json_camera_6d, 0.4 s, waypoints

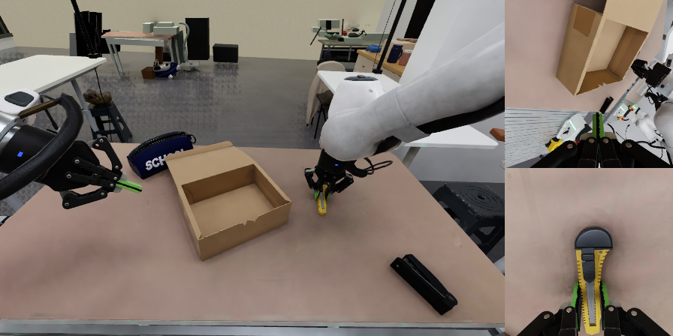R 211 84 665, -4 79 61, 98 15 -12, 25. L -216 34 395, 73 40 55, 41 -91 10, 0. Camera 484, 4 -78 -62
{"right": {"position": [0.211, 0.084, 0.665], "rotation": [0.185, -0.598, 0.780, 0.982, 0.148, -0.119], "gripper": 0.025}, "left": {"position": [-0.216, 0.034, 0.395], "rotation": [-0.540, -0.150, 0.828, 0.411, -0.906, 0.104], "gripper": 0.000}}

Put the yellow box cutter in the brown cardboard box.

{"right": {"position": [0.208, 0.046, 0.632], "rotation": [0.189, -0.598, 0.779, 0.981, 0.146, -0.126], "gripper": 0.000}, "left": {"position": [-0.216, 0.034, 0.395], "rotation": [-0.540, -0.150, 0.828, 0.412, -0.905, 0.105], "gripper": 0.000}}
